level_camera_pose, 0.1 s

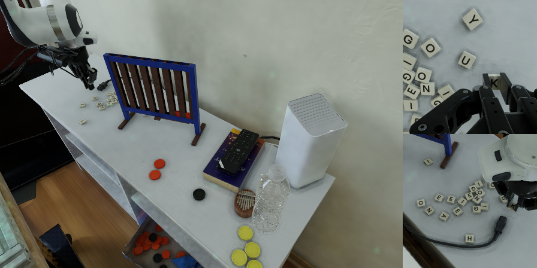R -463 522 843, -2 100 0, -85 -2 52, 18. Camera 563, -4 69 72, 100 5 0
R384631461498600500415498552018

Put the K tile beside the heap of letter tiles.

R374632451500600500415500553000
